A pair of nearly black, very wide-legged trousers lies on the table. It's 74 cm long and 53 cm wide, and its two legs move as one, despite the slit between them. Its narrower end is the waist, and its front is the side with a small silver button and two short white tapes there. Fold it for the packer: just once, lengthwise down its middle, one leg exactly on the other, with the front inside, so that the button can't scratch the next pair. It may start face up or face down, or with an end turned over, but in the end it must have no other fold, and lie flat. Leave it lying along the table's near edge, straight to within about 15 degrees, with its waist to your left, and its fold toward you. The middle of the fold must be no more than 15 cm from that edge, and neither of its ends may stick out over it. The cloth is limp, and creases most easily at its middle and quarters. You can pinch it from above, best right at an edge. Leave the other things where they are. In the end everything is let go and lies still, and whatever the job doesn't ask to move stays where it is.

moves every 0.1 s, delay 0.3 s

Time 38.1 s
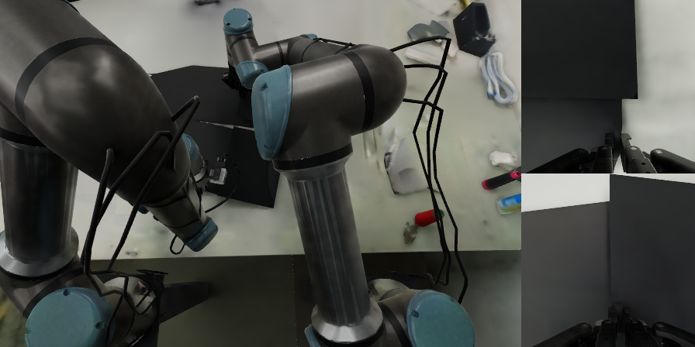C571 R487724400500600499598500483010 L458729316500600500482500402011

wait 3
R500494500
R501488500
R502482500
R502476500
R503474500
R503478499
R504478499
R506478499
R507477499 L501501500
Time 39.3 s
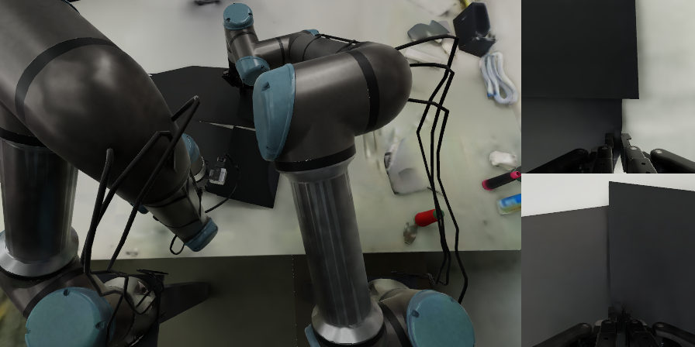C571 R487719400501600499598499482010 L457729316500600500482500402011

R508476498
R509475498
R509474498
R509474498 L501501500
R509476498
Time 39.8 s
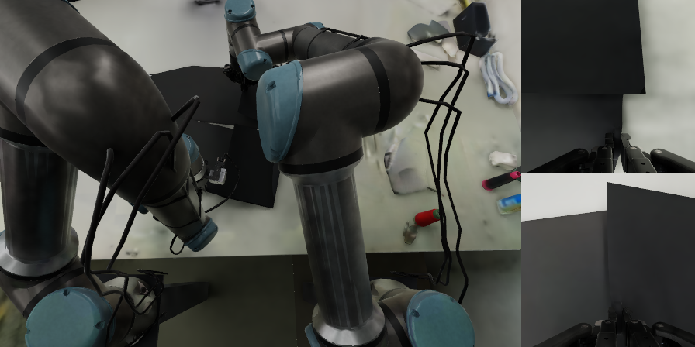C571 R489713399501600499598499482010 L457729316500600500482500402011

R510477498
R512478498 L500501500
R513478498
R514478497
R515478497
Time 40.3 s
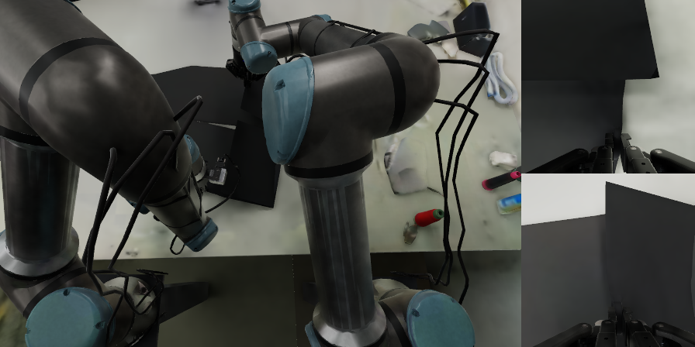C571 R492707399501600499598499482010 L457730316500600500482500402011

R515479497 L500501500
R516479497
R515480497
R516481497 L500501500
R517482497
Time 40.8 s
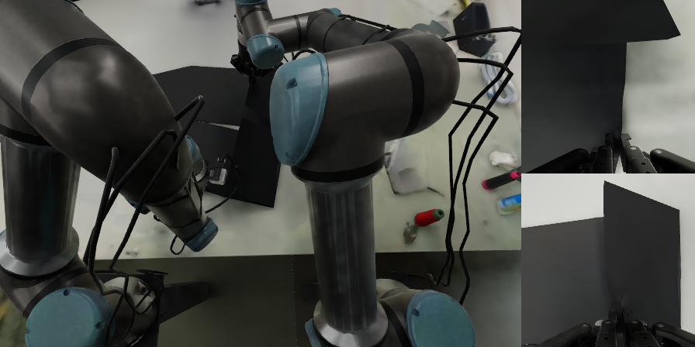C571 R496701398501600499598499482010 L457730316500600500482500402011

R518483496 L500501500
R519484496
R520484496 L500501500
R520484496
R520484496 L499501500
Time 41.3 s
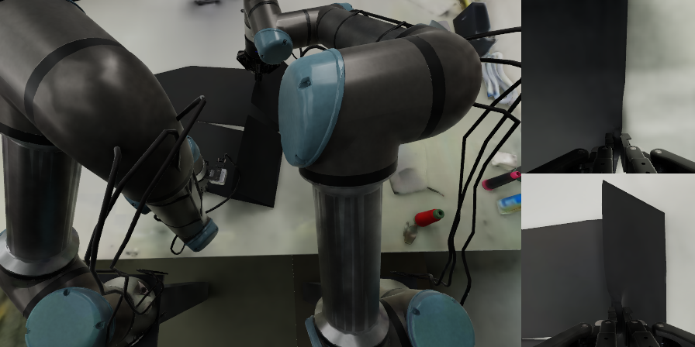C571 R501696397501600499598499482010 L457730316500600500482500402011

R519485496
R520486496 L499501500
R521488496
R522489496
R522489495 L500501500
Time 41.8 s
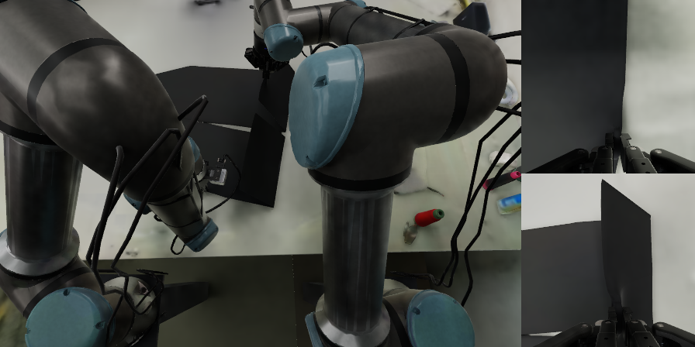C571 R507692396501600499598499482010 L457731316500600500482500402011

R523490495
R523490495
R523490496
R521490496
R522492496 L501501501
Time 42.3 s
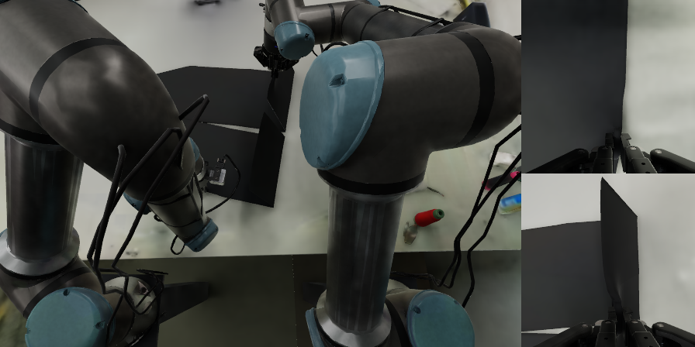C571 R514689395501600499598499482010 L457731316500600500482500402011

R522493496 L500501500
R523494496 L500501500
R524495496
R524496496
R524496495
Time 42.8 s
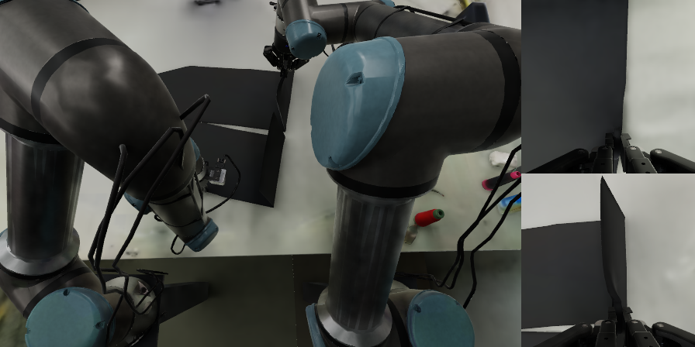C571 R520687394501600499598499482010 L457731316500600500482500402011

R524496495
R523496496
R523498496
R523499496
R523501496
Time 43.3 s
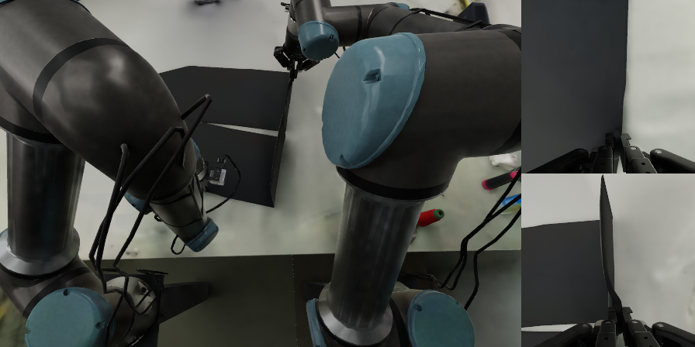C571 R528686392501600499598499482010 L457731316500600500482500402011

R524501495
R524502495
R524502495
R524502495
R522502496
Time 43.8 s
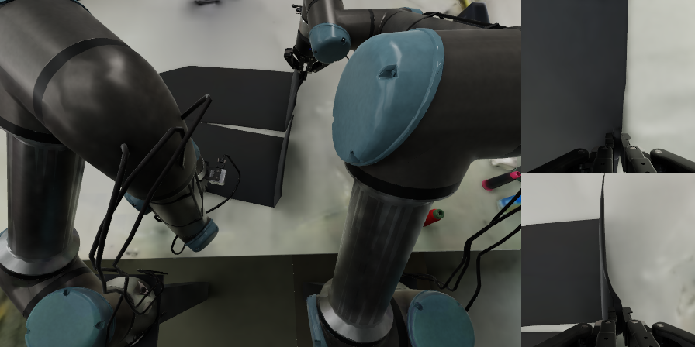C571 R535686391501600499598499482010 L457731316500600500482500402011

R522503496
R522505496
R522506496
R522507496
R522508496
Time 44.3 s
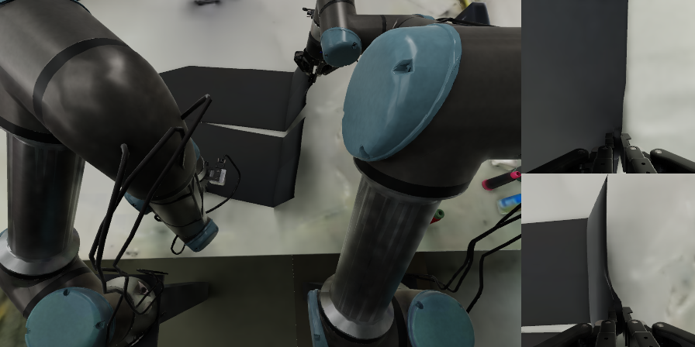C571 R542688390500600499598499482010 L457731316500600500482500402011

R522508496
R522508496
R521508496
R520509496
R520511496
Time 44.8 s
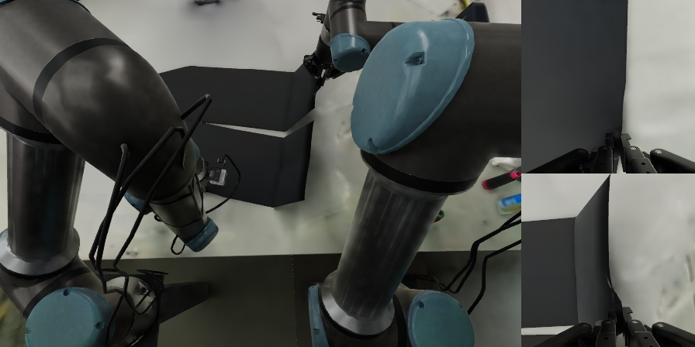C571 R548690389500600499598499482010 L457731316500600500482500402011

R520512496
R520514496
R520515496
R519515496
R519516496
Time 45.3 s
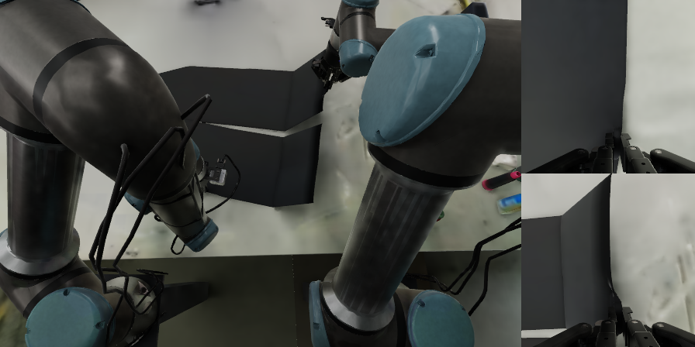C571 R554693388500600500598499482010 L457731316500600500482500402011

R518515496
R517516496
R516517496
R516518496
R516519496
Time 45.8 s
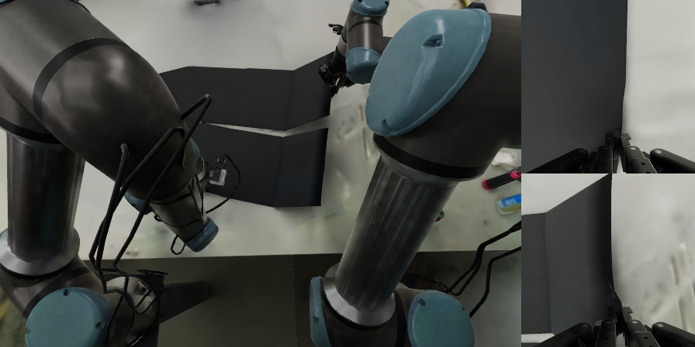C571 R560697387500600500598499482010 L457731316500600500482500402011

R516520496
R515520496
R515520497
R514519497
R513519497
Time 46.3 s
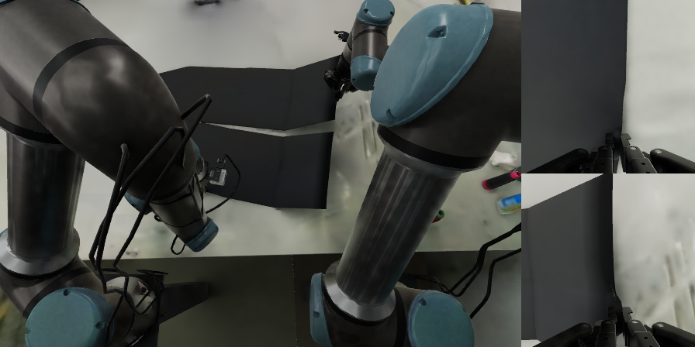C571 R565703386500600500598499482010 L457731316500600500482500402011

R512520497
R511521498
R510522498
R510523498
R510523498
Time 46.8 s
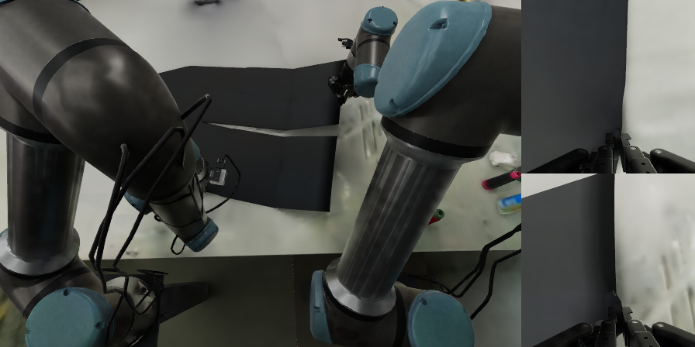C571 R569708385500600500598499482010 L457731316500600500482500402011

R510523498
R510522498
R509521498
R507519499
R506518499
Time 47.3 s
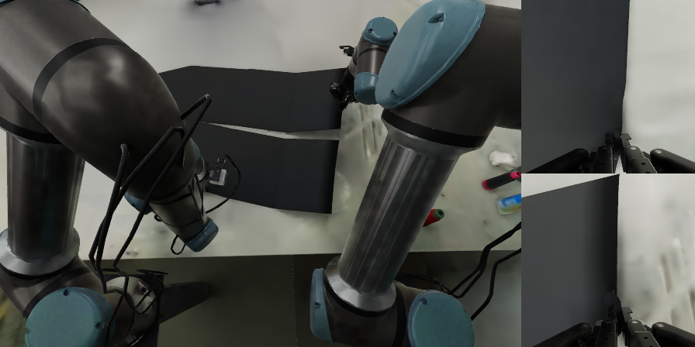C571 R572715384500600499598500482010 L457731316500600500482500402011

R504517499
R504516499
R503514499
R502513499
R502512499
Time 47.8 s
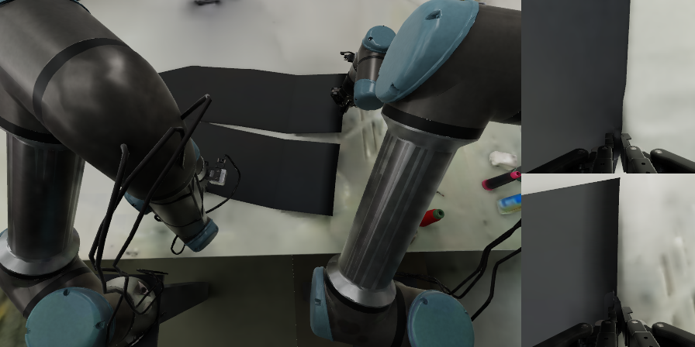C571 R574721384500600500598500482010 L457731316500600500482500402011

R501511499
R501510500
R501509500
R501508500
R501507500
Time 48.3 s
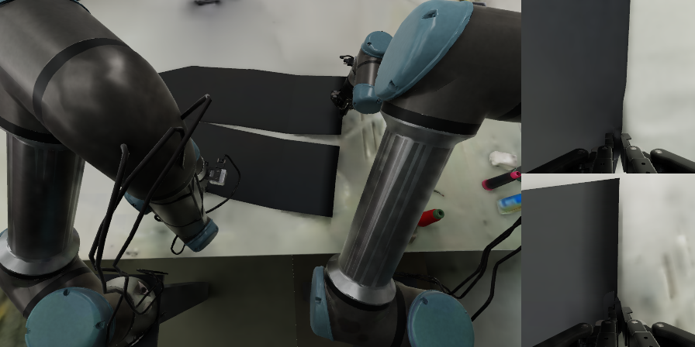C571 R574724384500600500598500482010 L457731316500600500482500402011

R501506500
R501505500
R501505500
R501504500
R501504501
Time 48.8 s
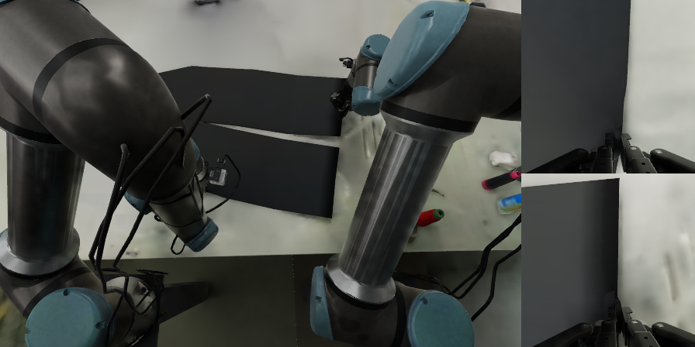C571 R574727384500600500598500482009 L457731316500600500482500402011

R501504501
R501504501
R501504501
R501504500
R501504500
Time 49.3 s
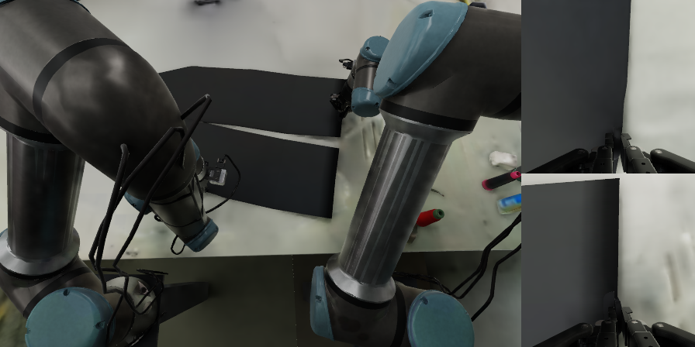C571 R575728384500600499598500482009 L457731316500600500482500402011

R501504500
R501504500
R500503500
R500502500
hold
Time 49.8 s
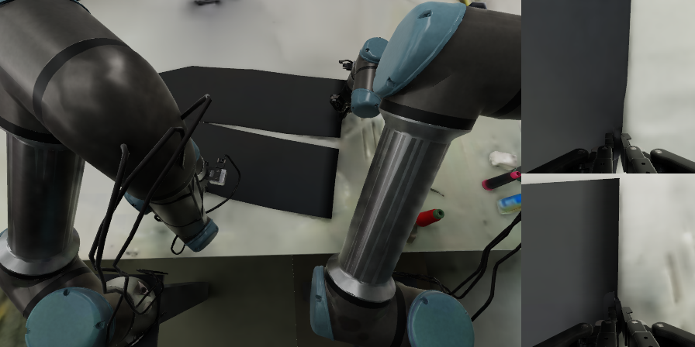C571 R575729384500600500598500482009 L457731316500600500482500402011

hold
hold
hold
hold
hold
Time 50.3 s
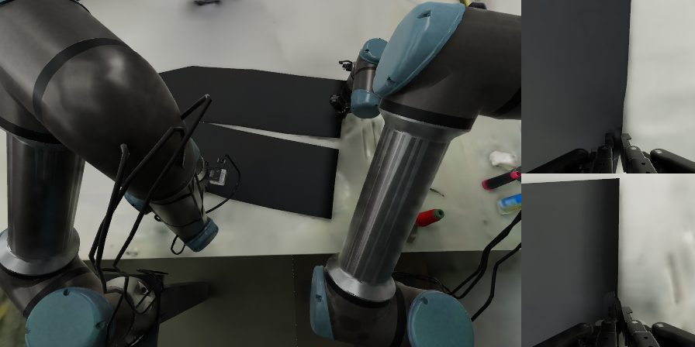C571 R575730384500600500598500482009 L457731316500600500482500402011

hold
hold
hold
hold
hold
hold
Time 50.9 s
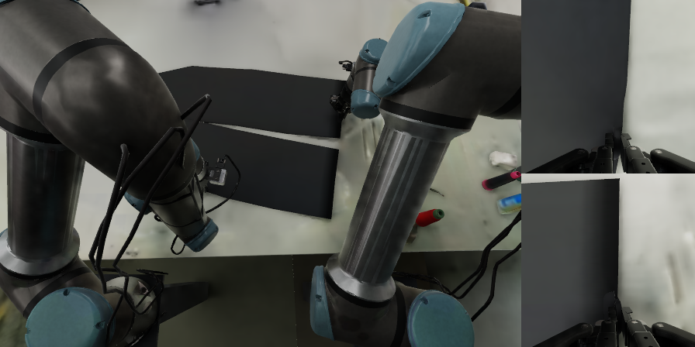C571 R575730384500600500598500482009 L457731316500600500482500402011

hold
hold
R500500500500500500522 L500500500500499500520
R500500500500500500522 L500500500500499500520
R500500500500500500522 L500500500500499500520
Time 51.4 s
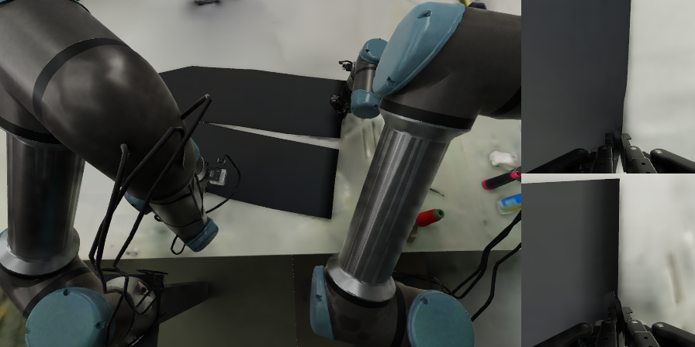C571 R575730384500600500598500482009 L457731316500600500482500402011

R500500500500500500522 L500500500500499500520
R500500500500500500519 L500500500500500500516
R500500500500500500505
hold
hold
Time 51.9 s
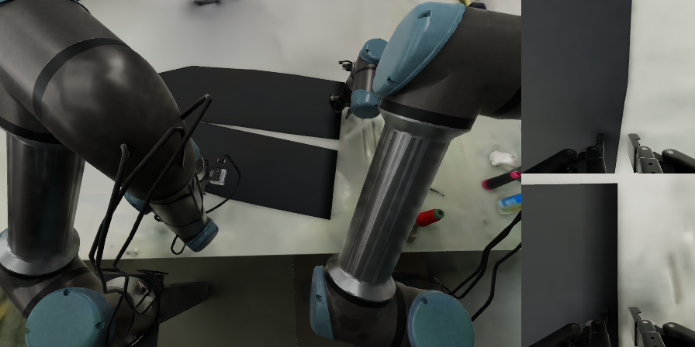C571 R575730384500600500598500482029 L457731316500600500483500402030

hold
hold
hold
hold
hold
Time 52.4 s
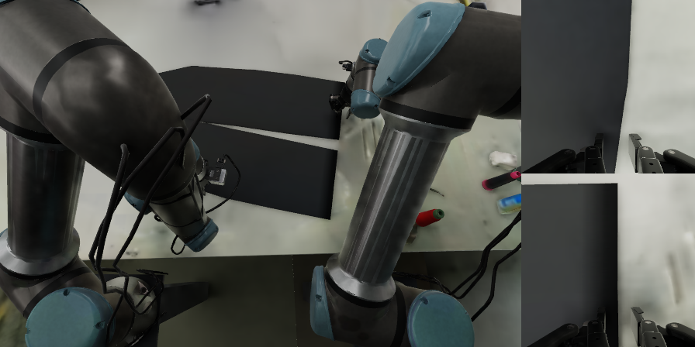C571 R575730384500600500598500482031 L457731316500600500482500402031

R500491500500500500509 L500491500500500500509
R500482500500500500509 L500482500500500500509
R499477497500503500509 L499480501500500500509
R497475494500505500509 L498481501500500500509
R495476490500508500505 L497484501
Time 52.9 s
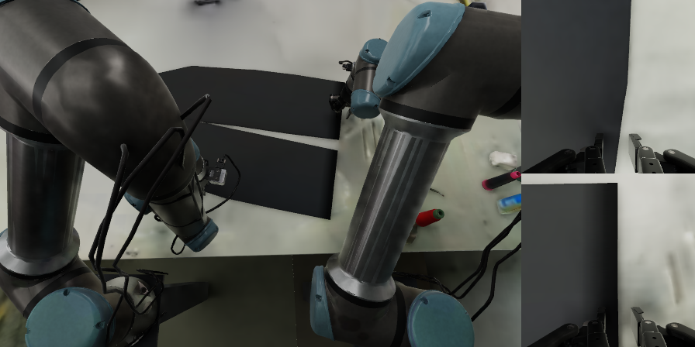C571 R575730384500600499598500482031 L457731316500600500482500402031

R494477488500509500500 L496486501
R493478487500510500500 L495488501
R493478487501511500500 L495489502
R494482489501509500500 L496491501
R493484487501509500500 L495492502
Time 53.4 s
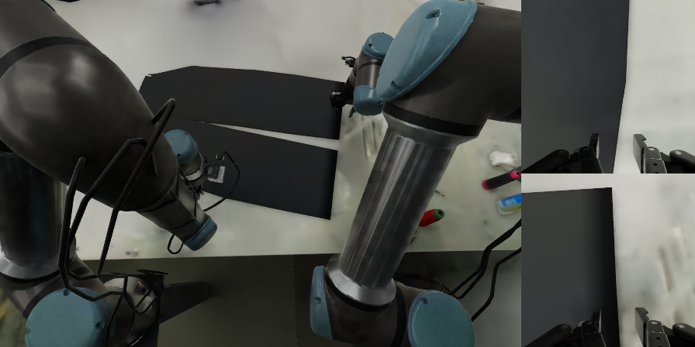C571 R574724382500600499598500478040 L457726316499600500482500402040

R492486485500509500500 L494492502
R491487483500509500500 L493492502
R490487482500510500500 L492492502
R490487481500510500500 L492492502
R490487481500511500500 L492492502
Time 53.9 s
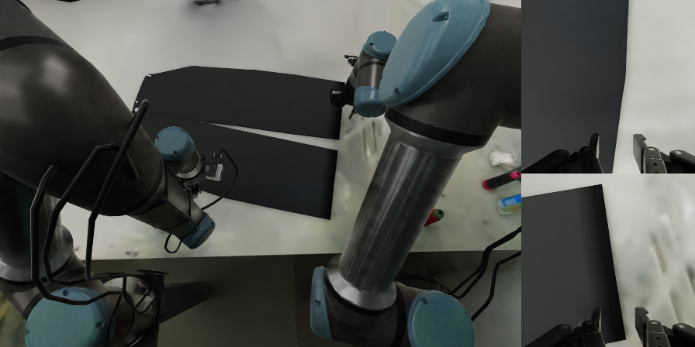C571 R572718378500600500595500467040 L455723317499600500482500402040

R491489484501509500500 L493493502
R491490483501509500500 L493494502
R490492482501509500500 L492495502
R490492481500510500500 L491495503
R489492480500510500500 L490495503
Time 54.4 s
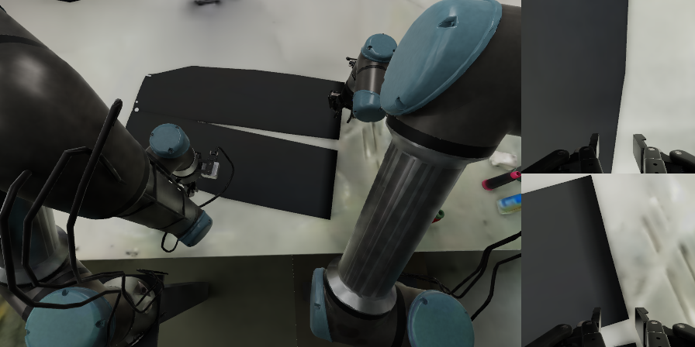C571 R570715372500600499591500458040 L453721317499600500482500402040

R489492479500510500500 L490495503
R489493479500510500500 L490495503
R490494482501509500500 L492496502
R490495482501509500500 L491496502
R490495481501509500500 L491497502
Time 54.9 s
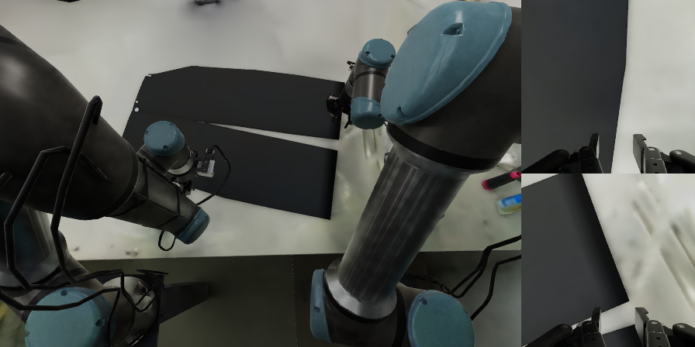C571 R567713367500600499586500449040 L451720318499600500482500402040

R489496480500510500500 L490497503
R489496479500510500500 L490497503
R489496478500511500500 L490497503
R489496478500511500500 L490497503
R490496481501509500500 L491498503
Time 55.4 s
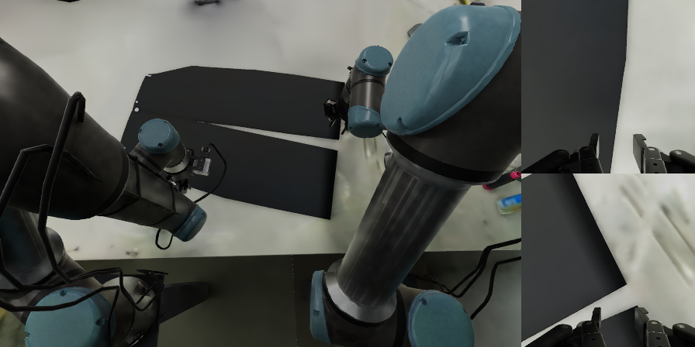C571 R564712361500600500580500441040 L448719319499600500482500402040

R490497481501509500500 L491498503
R490498481501509500500 L491499503
R489498480500509500500 L490499503
R489499479500510500500 L490499504
R489499478500510500500 L490499504
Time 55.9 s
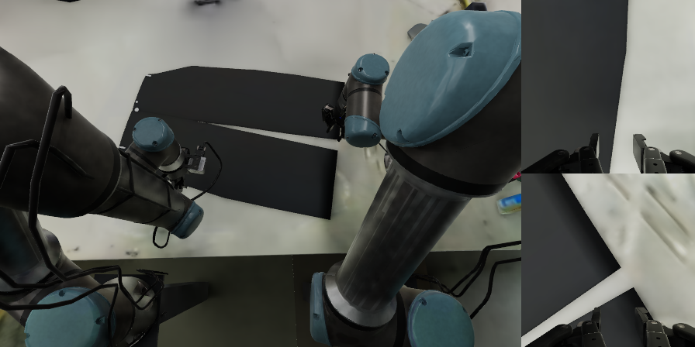C571 R561711355500600500574500433040 L445718319499600500482500402040

R489499478500511500500 L490499504
R490499481500509500500 L492499504
R490499481501509500500 L491499504500499500500
R490500481501509500500 L491499504
R489500480501510500500 L491500504
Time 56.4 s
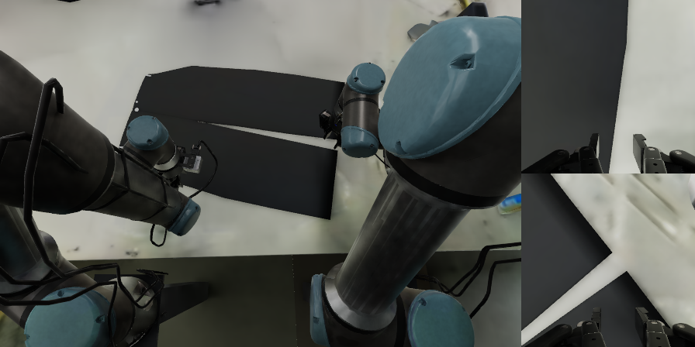C571 R558711348500600499566500425040 L442718320499600500482500402040

R489500479500510500500 L490500504
R489501478500510500500 L490500504
R489501478500510500500 L490501504
R490501481500509500500 L491501503
R490501481500509500500 L491502503
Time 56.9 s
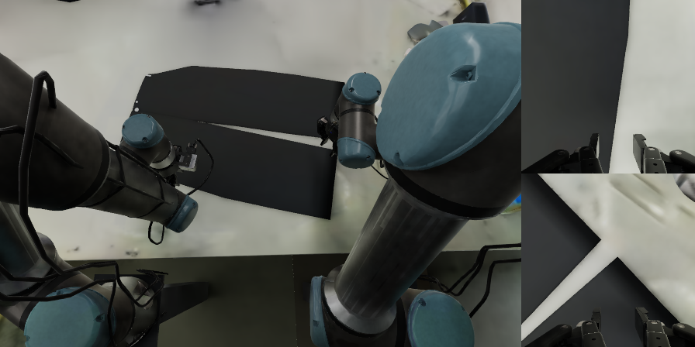C571 R555711342500600500559500419040 L439718321499600500483500402040

R490501481501509500500 L491502503
R490502480501510500500 L490502503
R489502479501510500500 L490502504
R489503478500511500500 L490502504
R488503478500511500500 L490502504
